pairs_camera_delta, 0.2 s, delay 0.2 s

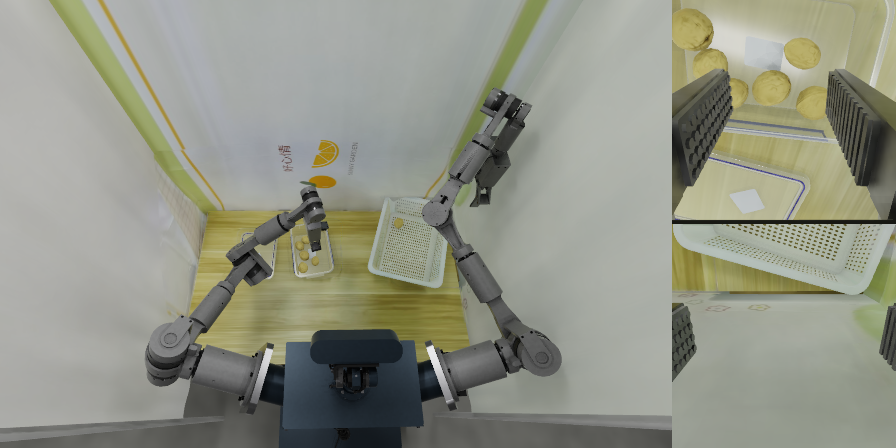R 405 -92 1084, -3 47 88, -2 -88 47, 81. L -82 63 1283, -2 46 89, 28 86 -43, 47. Camera 1324, 1 -46 -89

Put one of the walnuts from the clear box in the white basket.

R: position x=+0 y=+0 z=+0 rotation rx=-0.1 ry=+0.0 rz=+0.1 | L: position x=-1 y=+8 z=+9 rotation rx=+0.2 ry=+1.1 rz=+2.1 grip=-1
